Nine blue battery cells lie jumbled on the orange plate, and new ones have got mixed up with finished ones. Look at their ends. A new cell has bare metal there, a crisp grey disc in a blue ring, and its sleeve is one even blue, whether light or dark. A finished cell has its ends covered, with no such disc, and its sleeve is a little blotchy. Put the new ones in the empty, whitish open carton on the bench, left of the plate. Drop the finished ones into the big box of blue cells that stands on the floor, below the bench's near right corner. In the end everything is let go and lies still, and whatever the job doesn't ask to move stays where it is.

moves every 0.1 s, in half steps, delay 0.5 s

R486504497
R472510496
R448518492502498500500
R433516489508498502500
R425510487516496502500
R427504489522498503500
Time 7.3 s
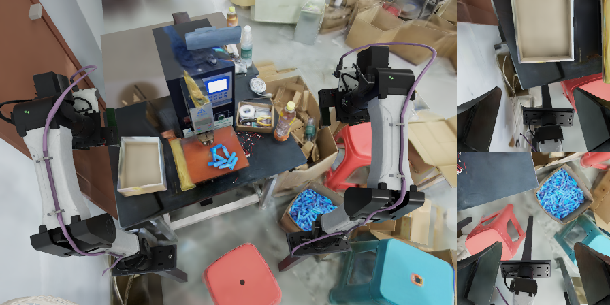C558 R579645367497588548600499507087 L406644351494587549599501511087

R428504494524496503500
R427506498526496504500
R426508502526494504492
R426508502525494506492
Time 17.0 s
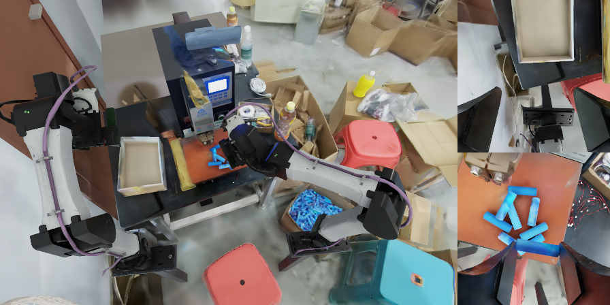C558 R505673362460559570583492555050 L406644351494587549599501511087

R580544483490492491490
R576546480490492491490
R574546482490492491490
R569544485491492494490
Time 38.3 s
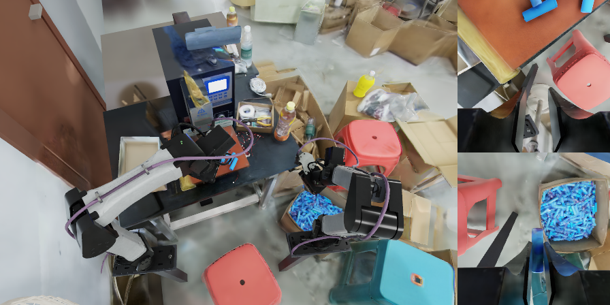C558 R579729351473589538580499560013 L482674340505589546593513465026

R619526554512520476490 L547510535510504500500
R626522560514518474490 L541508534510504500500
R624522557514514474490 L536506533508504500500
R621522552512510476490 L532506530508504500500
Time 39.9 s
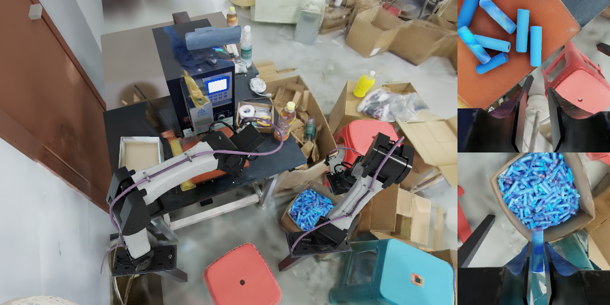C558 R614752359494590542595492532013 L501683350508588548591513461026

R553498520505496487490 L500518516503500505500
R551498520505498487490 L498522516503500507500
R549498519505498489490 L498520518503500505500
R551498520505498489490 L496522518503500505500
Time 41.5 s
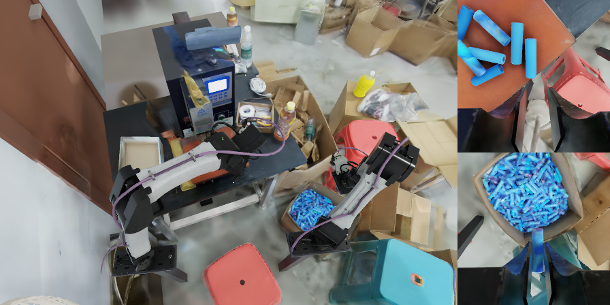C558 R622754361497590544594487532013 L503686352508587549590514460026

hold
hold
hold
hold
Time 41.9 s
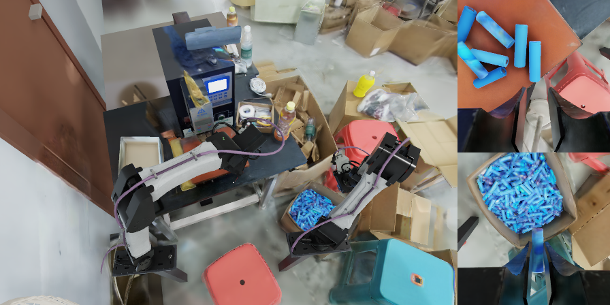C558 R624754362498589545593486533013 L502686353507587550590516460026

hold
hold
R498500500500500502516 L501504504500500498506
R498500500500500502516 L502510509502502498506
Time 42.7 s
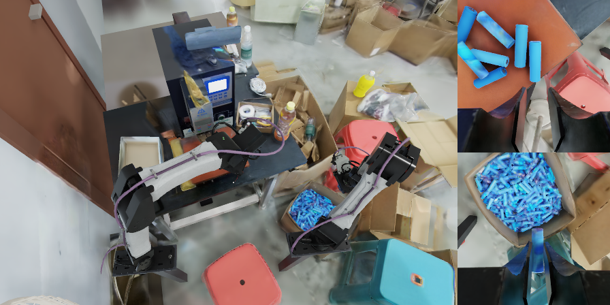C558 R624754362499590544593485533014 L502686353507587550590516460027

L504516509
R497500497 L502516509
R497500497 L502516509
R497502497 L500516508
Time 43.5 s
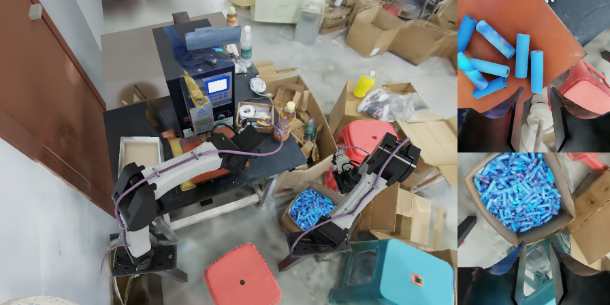C558 R625754362499590545593484533028 L502689356507586551590516460031

R496500499 L502506500
R496500499 L502506500
L502506498
L502506498
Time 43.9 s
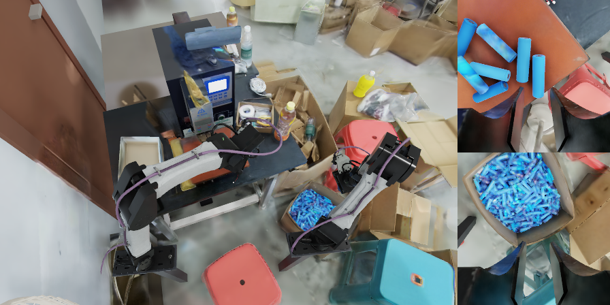C558 R625754362499589545593484533028 L502690357507586551590516460031

L503504497
L503502497
L503500497498500498469
L502500498498500498469
L502500498498500498486
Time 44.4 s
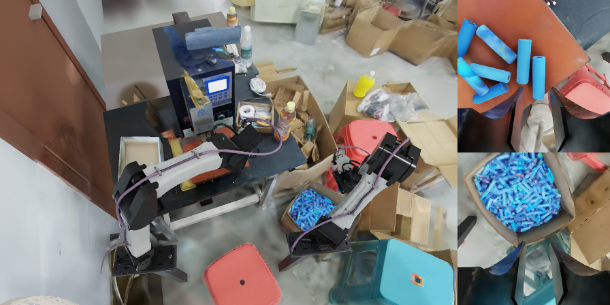C558 R625754362499590544593485533028 L502691357507586551590516460031

L500500498500500498487
L500500498500500498488
L500500498500500498487
hold
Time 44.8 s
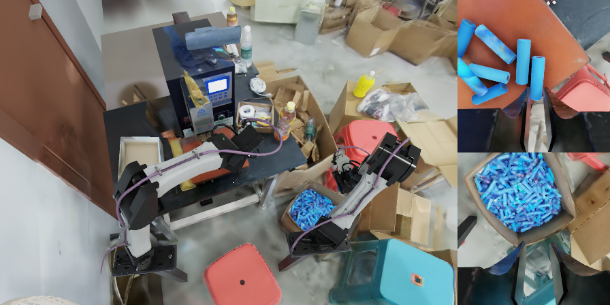C558 R625754362499590544593485533028 L502691357507586551590516460013

hold
hold
hold
hold
hold
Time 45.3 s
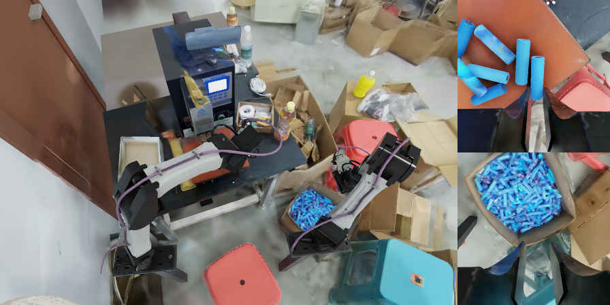C558 R625754362499590544593485533028 L502691357507586551590516460013

R487490501 L500488498
R475482501 L502476498
R449460501 L499454494
R426438502503500497500 L498434491
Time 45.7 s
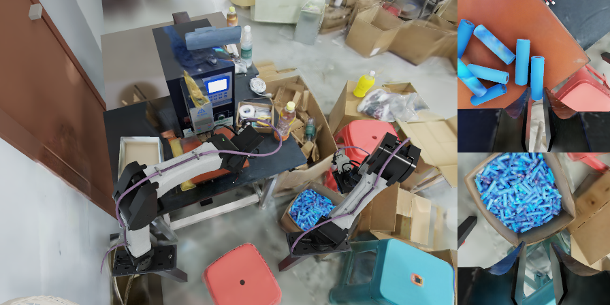C558 R625754362499590544593485533028 L502691357508585551590516460013

R425424505506500493500 L484426488
R434428503504504493500 L469430483
R441438499502506492500 L452438477
R463462492497508493500 L459440480
R460462487497508493500 L449450480
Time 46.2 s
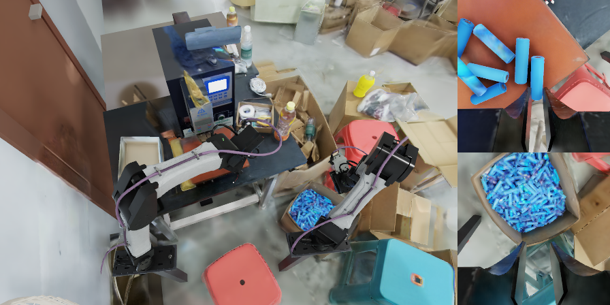C558 R617751362496590544592487536028 L502689357508586550590515460013

R456458488499508494500 L444464477
R441446491502504492500 L434472473
R461456493504506493500 L451468481
R465458492504508493500 L453466481
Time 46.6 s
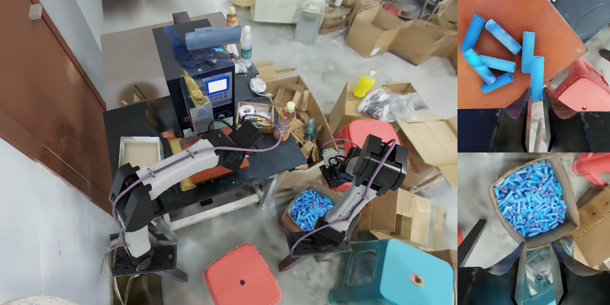C558 R604740364496588547591484539028 L499683355509586551591514460013

R458460486502508492500 L449470480
R443450489504504493500 L440476476
R461460491506506493500 L456472484
R467462490505508495500 L460470485
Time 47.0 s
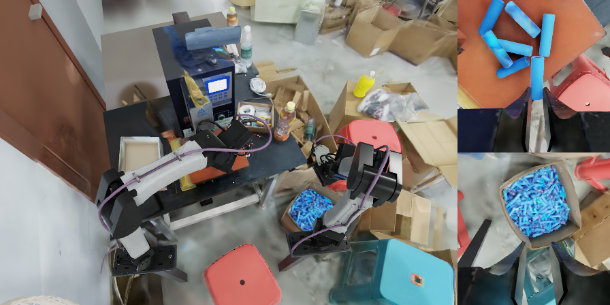C558 R595732365495587549589482541028 L492682353508586550591514461013

R462462485505508495500 L458474484
R445450489507506495500 L447480482
R463460493507506495500 L461474489506502499490
R468462495507510497500 L465472492507504497490
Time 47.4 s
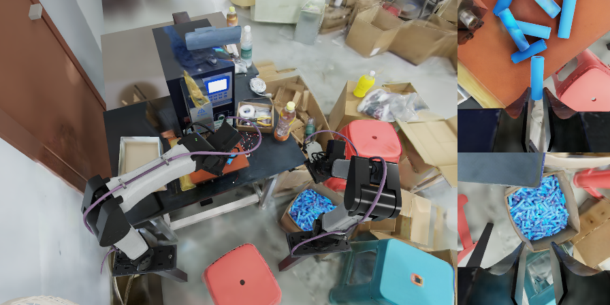C558 R586725365494585552588479543028 L484681350507587550591515461013

R466458496509510498500 L461476493507504497490
R448440504515506499500 L449482490504502499490
R464444512517508498500 L464476496507502497490
R467440517516510500500 L467476501507504497490
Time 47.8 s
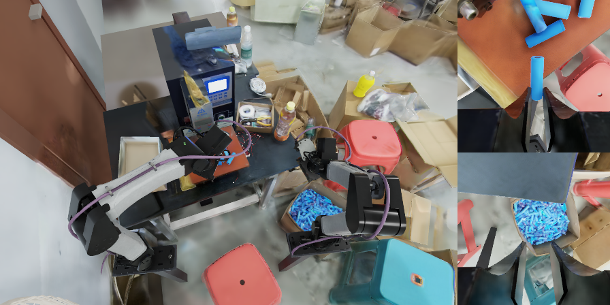C558 R576719364492584554587479546028 L477682347506587549591516461013

R463436518518510500500 L463480502507506497490
R446424521522506503500 L450484503507504497490
R464434523520508503500 L466478505509504498490
R466434521519510504500 L469478509509506496490
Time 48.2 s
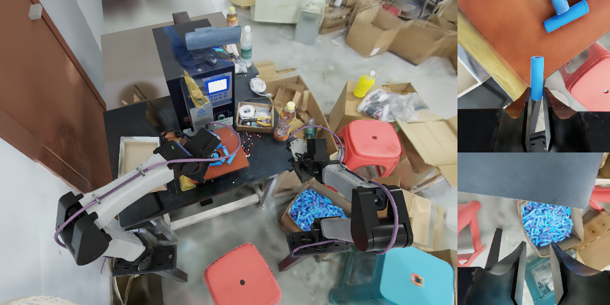C558 R567715362489583555586479547028 L470682345506587549591516461013

R461434520519510506500 L466480513509506496490
R442422520523506509500 L454484514507504497490
R462430524523508509500 L469480511507506497490
R462430524522510511500 L472480516509508498490
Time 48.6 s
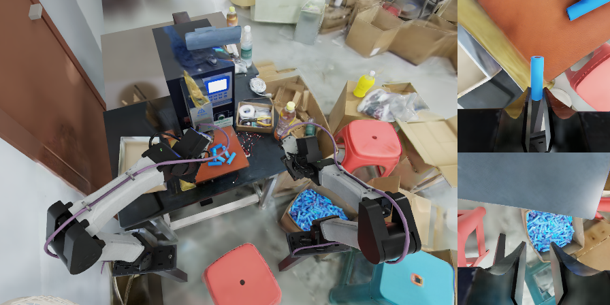C558 R559709363486580558584479549028 L463683344505588548591516462013

R456428521522510511500 L465482519509508498490
R444422522524506514500 L456484521509506498490
R439416525525506518500 L449482527509506496490
R441416525524508520500 L443484534509508496490
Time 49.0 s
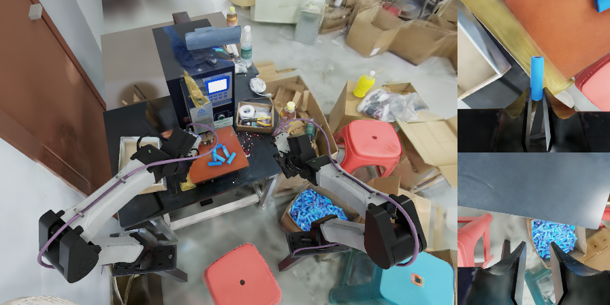C558 R550702363481577561584481551028 L456684346505588548591516463013

R435416524522506521500 L437486541509510498490
R431416523521506523500 L439488543511512498490
R429422525519504525500 L442488546511514498490
R427428524517504524500 L444492549508514500490
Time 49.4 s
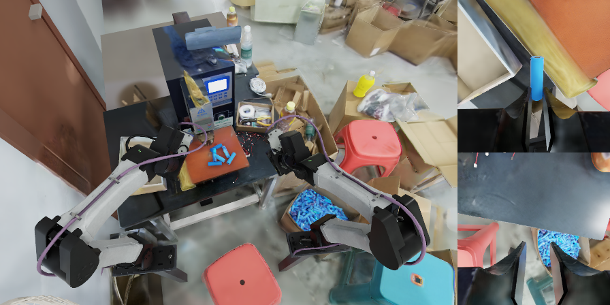C558 R540695363475573564584483552028 L447685348504588547592515464013

R422432525517504524500 L443496553508514500490
R416428528519504527500 L444498557506514499490
R410432533520506529500 L443496561508514500490
R406434536520508529500 L445492563510514500490
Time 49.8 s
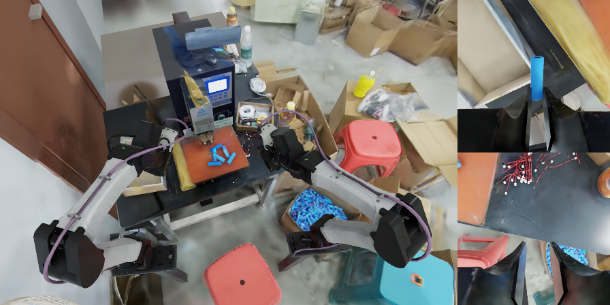C558 R530688363466568566583488555028 L436686353505587548593514465013

R407442538520510527500 L448486566514514501490
R407446538521510525500 L451482569516514500490
R436448539521512523500 L471476557514512501490
R444450540519512523500 L476478552514510501490
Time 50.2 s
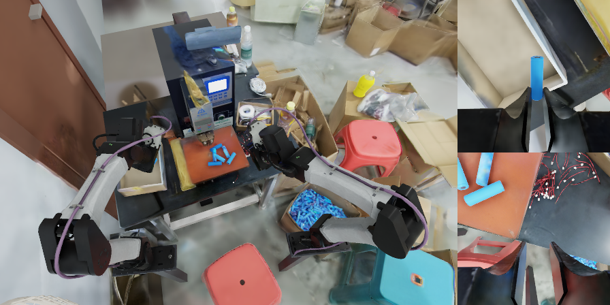C558 R519684362459566563581494558028 L425690357505589546592513464013

R447452541520514521500 L479480547514510501490
R452452538520512519500 L482480541512508501490
R455458537520510519500 L485484540512506501490
R461458538520512519500 L489488541512506501490
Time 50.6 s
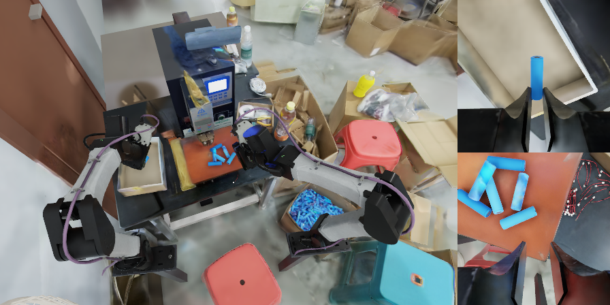C558 R506685363455564562580498560028 L416694363506589546592513463013

R465456537518512519500 L490484537512506501490
R467460536519510517500 L493488531510506500490
R469460538519510517500 L496492526508506500490
R471460538519510517500 L499498524508504500490
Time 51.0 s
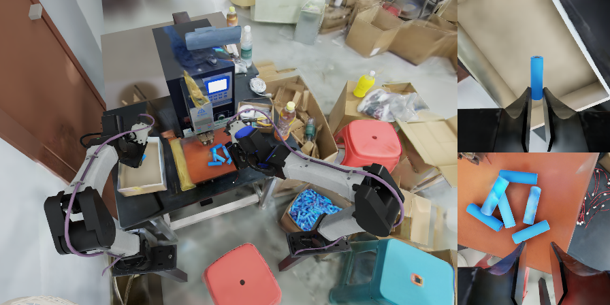C558 R502686364455563563581499559028 L413696365507588547591513461013

R473464539519510517500 L499502520506504499490
R475470535517510514500 L500506516
R480474534515510514500 L501506515
R482478533514510511500 L501506515
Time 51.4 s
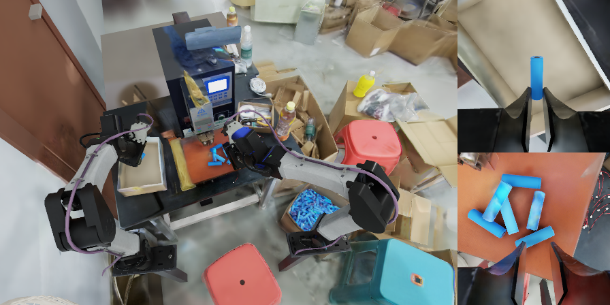C558 R500687365454562564581499559028 L412696367508587549591514461013

R485482531514510511500 L499506514
R487480530514510509500 L499502514
R489480528512510509500 L499500514
R492480525512510509500 L501496515
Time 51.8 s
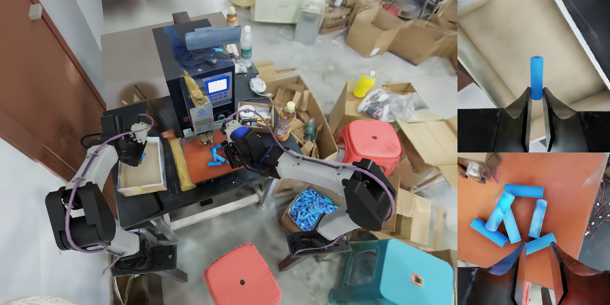C558 R498687367453560565581500559028 L412698368508587549591514461013

R492480525511510507500 L501494513
R492480525511510507500 L502494511
R492480525511510507500 L502494511
R493482523511508507500 L502494511
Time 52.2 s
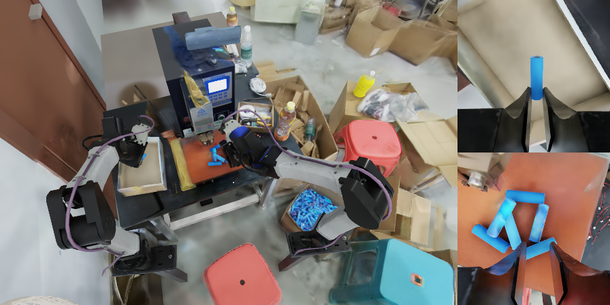C558 R497687368452559566581500559028 L412699368508587549591514461013

R496482518509506506500 L500494510
R495484511507504506500 L500492510
R496484507505502505500 L498490508
R495486503 L498490508
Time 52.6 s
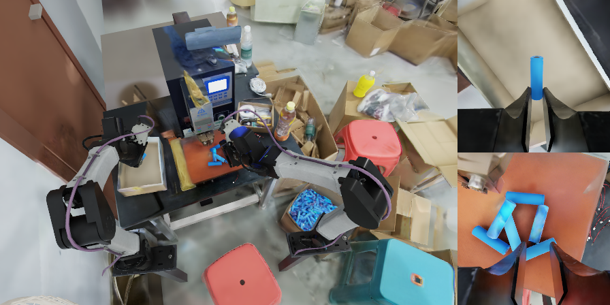C558 R496687369453558567582500558028 L412699368508586550591514460013

R496490501 L498490508
R496492499 L499490506
R498492500 L499494504
R498494498
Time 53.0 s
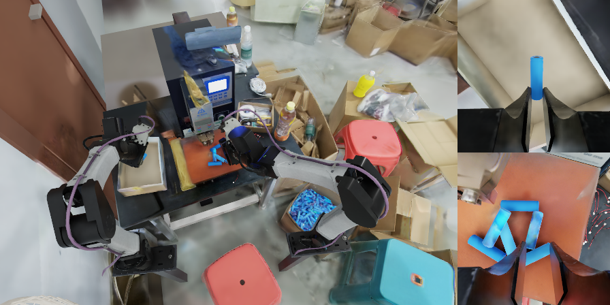C558 R496686371454555570584499555028 L412700369509586550590514459013

R498494498
R498494498
R498494498
R498494498
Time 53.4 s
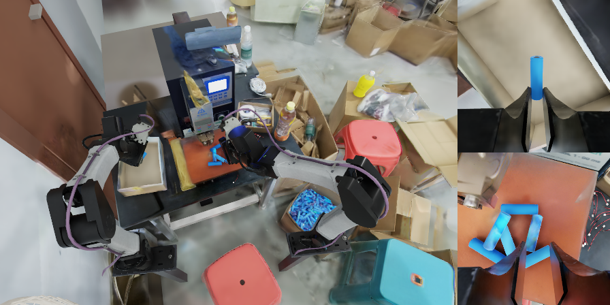C558 R496685371454554571584499555028 L412699370509586551590515459013

R498494498
R498494498
R498494498
R498494498
R498496498
R498496498
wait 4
R498492491500504500500 L500514500
R496486483502508498500 L500530500
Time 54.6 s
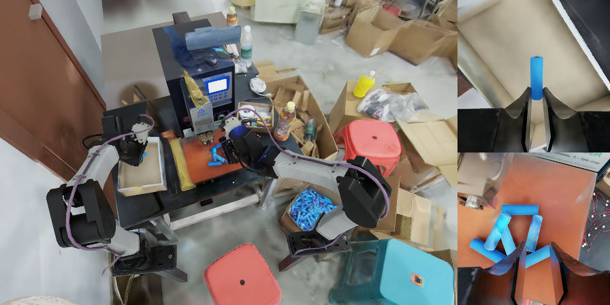C558 R496685371454554571584499555028 L412699370509586551590515459013

R496478474509520498500 L500548500
R504480472512536492500 L502568492
R512486474515548487500 L503574488494500501490
R521490480518558486500 L502566490
R524498487519562482500 L501550494
R523514491519566480500 L501544494
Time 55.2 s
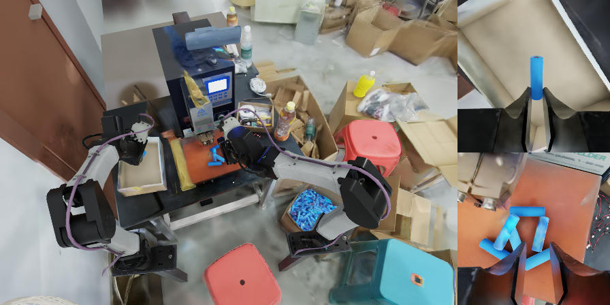C558 R493682368452551572584501555028 L411699371508584553590516460013

R519532498518566475500 L502542492
R518542502518566473500 L500542490
R520544511516556473500 L501540486
R524546514514544474500 L503538486
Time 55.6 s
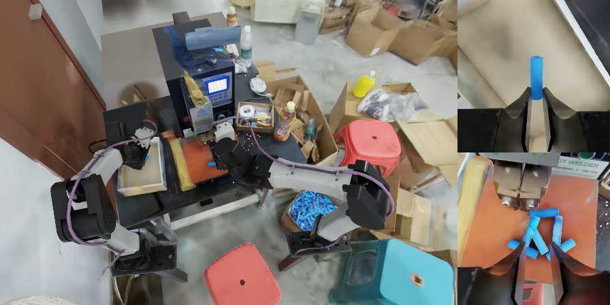C558 R488673362464542583592499540028 L412707371509585552590515460013

R530546513510530474500 L504538484494500499490
R528544513508522475500 L504540484494500499490
R523542509505514477500 L504536482494500499490
R519542508503510476500 L504532482492500498490
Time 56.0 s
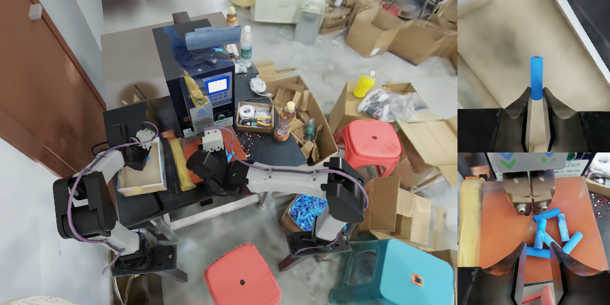C558 R482674360490536593599496513028 L411710372508584553590516460013

R519542508503508476500 L504528482494500501514
R514542509503508478500 L504526482494500499514
R514542511503508478500 L504526482494500499512
R511540513503508478500 L504526481492500500500
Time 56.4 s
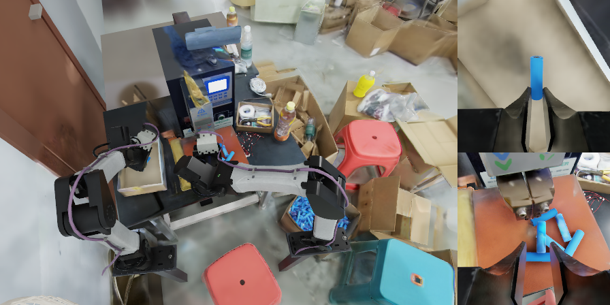C558 R481676362497534594600495505028 L411712372508584553590516460013

R513536513503508480500 L504510482492500500500
R516534512503508480500 L503488488
R520532511503508480500 L500454490
R521532509503508480500 L500428490
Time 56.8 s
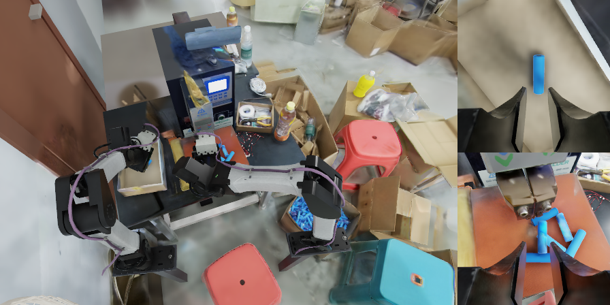C558 R481677362498534594600493505028 L411713372508584554590517460026

R521534509503508480500 L499416496
R521534509503508480500 L498410498
R521532507502506482500 L500420490
R518520504501504486500 L502432484
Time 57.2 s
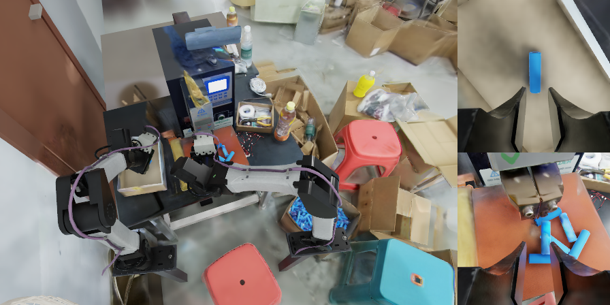C558 R480678362498534594600493505028 L412714370509586551590515459026

R516508502500504490500 L502438484
R514508501500502492500 L502442484
R510508500499500494500 L501452488
R506506501 L501454488
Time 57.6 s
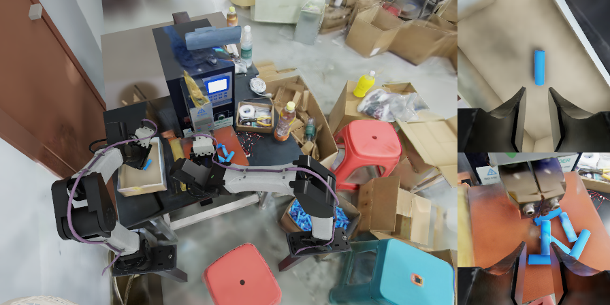C558 R480681363501534594599489503028 L411705372509585552590515459026

R504506501 L500454490
R504506501 L500448492
R504506501 L499444494
R502504500 L499444494
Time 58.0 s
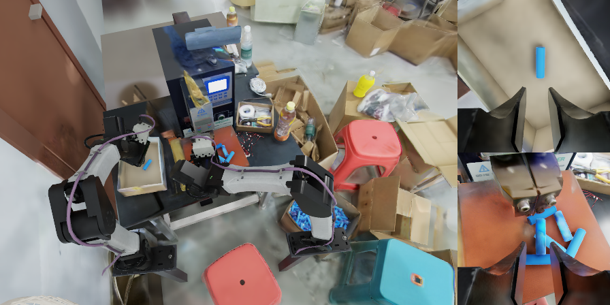C558 R482681363503533594599486502028 L412700371509586550590514459026

L500452492
L500458492
R496498499 L500464490
R496498499 L500464492
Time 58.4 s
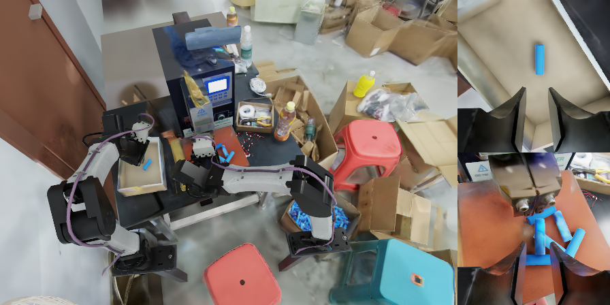C558 R482682363504533594599485501028 L412698371509586549590514459026

R496498499 L499464494
R496498499 L499464494
R496498499 L499468496
L499482496
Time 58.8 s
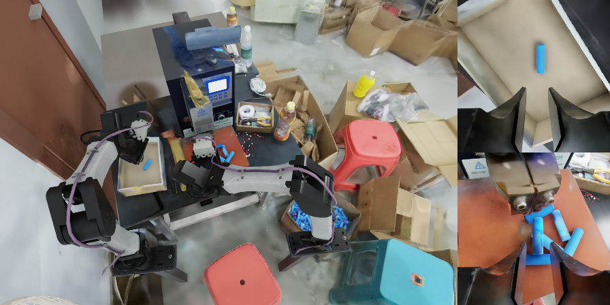C558 R483682363504533594599484502028 L412696370509587549590514459026

L499496496
L498504498
L498504500
L496502501
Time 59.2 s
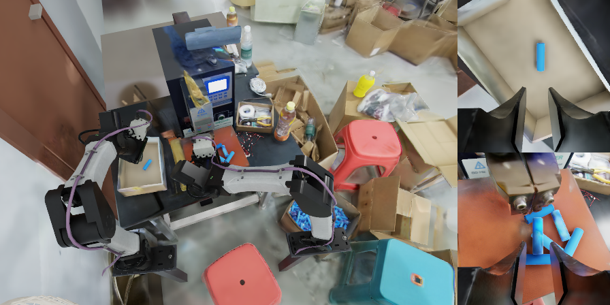C558 R483682363504533594599484502028 L412692370509586551590515459026

L495502503
L497502503
hold
hold
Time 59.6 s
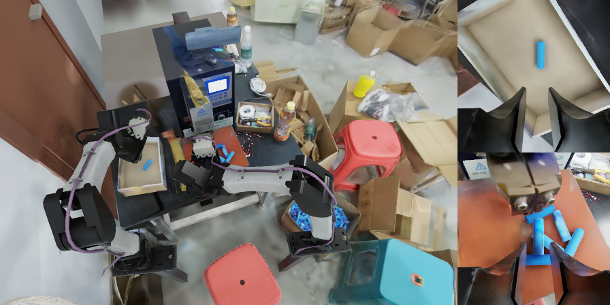C558 R482682363504533594599484502028 L412692369509586551590515459026

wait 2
R499502504
R500506508502498500500
R501508513
R502508517504498501500
R498500518
R496500516503498503500
R495496513
R497500514
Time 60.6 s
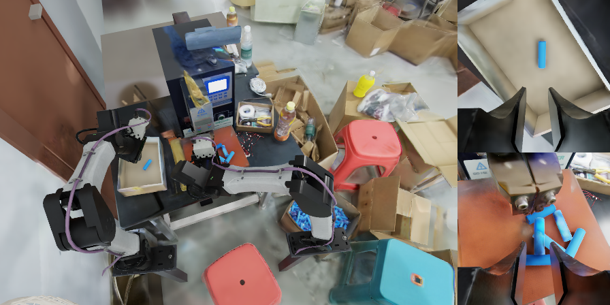C558 R483684364503532595599484502028 L411691369508586551590515460026

R499502512
R499504512
R500504510
R500504510
